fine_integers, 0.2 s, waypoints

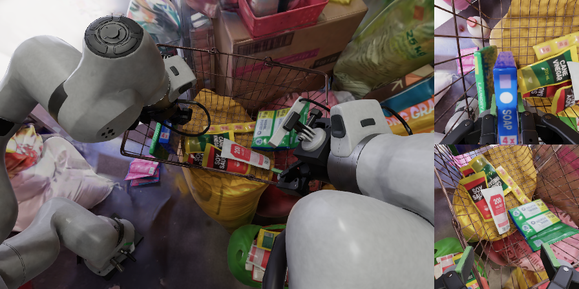R 429 -80 659, 21 49 -84, 96 4 27, 90. L 368 208 575, 17 12 -98, 46 -89 -2, 26. Camera 184 -80 1122, 34 25 -91, 59 -81 0
42943,-7991,65911,-18992,-21334,-7870,9015,36782,20796,57471,-29675,-7283,-3027,2595

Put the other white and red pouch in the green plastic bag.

44327,-6324,64484,-18360,-21851,-5995,9050,38070,20856,63092,-29737,-7327,-3637,0
